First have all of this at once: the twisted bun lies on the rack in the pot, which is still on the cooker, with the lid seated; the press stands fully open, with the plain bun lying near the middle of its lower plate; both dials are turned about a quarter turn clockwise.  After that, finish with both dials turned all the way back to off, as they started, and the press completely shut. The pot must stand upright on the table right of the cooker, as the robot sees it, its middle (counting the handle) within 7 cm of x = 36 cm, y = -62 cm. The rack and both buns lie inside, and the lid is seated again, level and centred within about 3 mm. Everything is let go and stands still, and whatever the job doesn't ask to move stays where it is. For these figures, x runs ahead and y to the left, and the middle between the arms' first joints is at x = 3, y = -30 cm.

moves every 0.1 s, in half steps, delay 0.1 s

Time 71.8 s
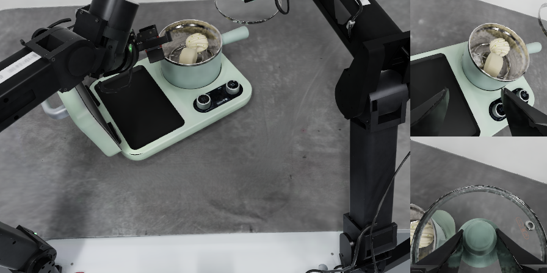C557 R520627435469569565590500544030 L465622383514563576594468509051

L464468460520482480500
L462468459521482478500
L462472459521480478500
L462472459521480478500
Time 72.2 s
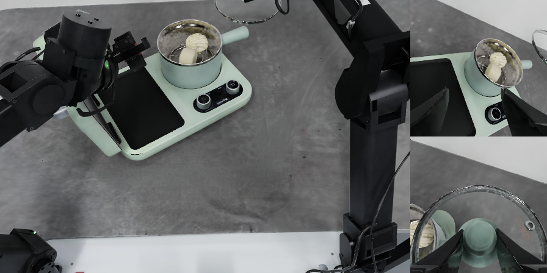C557 R520627435469569565590500544030 L458617374513552585588455514051

R487502494 L458474459522480476500
R473504487 L456476458522482476500
R454506480 L456480458523482475500
R445504475 L456484458523482475500
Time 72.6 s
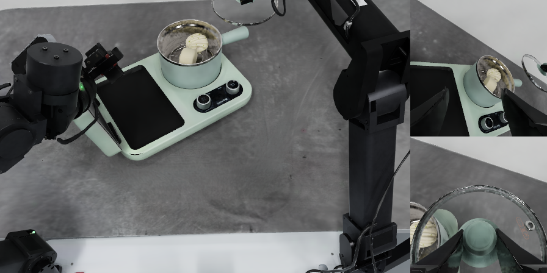C557 R518628434469570564590500544030 L451613367509540591581443517051

R445496475 L454490457524480473500
R447492476 L452492456525480471500
R451494476504506500490 L452500456525478468500
R451496476 L454504457525478468500
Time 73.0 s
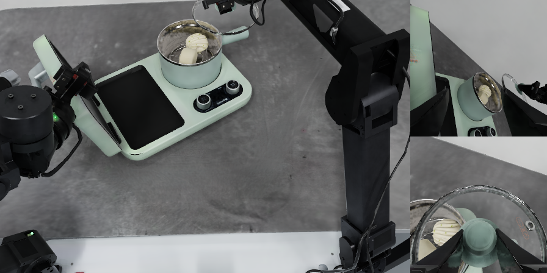C557 R506630429468570563589500546030 L442610358504524597568428515051

R455496478 L456514460521478466500
R458496480 L457518463521480466500
R461498483 L463528469520482465500
R463502484 L468530472517482466500
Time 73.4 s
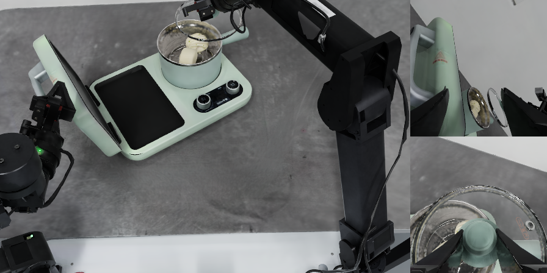C557 R496630424468570564589499545030 L434614349494508599548413510051

R466504486 L475532479514484466500
R469504490 L477534483512486467500
R474508493 L483534489512488467500
R478512493 L485534493510488469500
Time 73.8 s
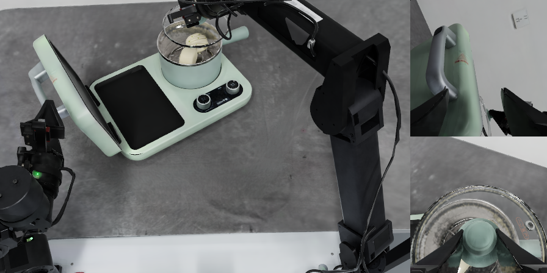C557 R489631421468570564589499545030 L430620345486501599529404506051

R488520497 L489530498509490470500
R496528500 L489528502509490470500
R501528503 L492526505509492470500
R502522504 L493526507510494473500
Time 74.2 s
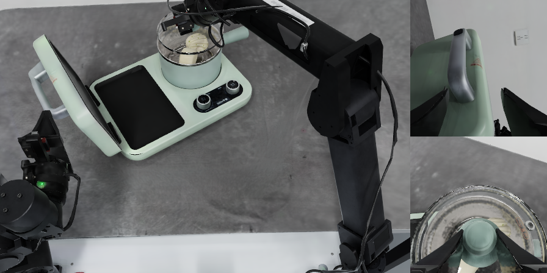C557 R486635419468570564589499545030 L428626345479499598511401501051

R501518503 L492520509509494475500
R502514501 L495516511508496479500
R503506502 L499510509507498485500
R503502502 L499508509506500487500
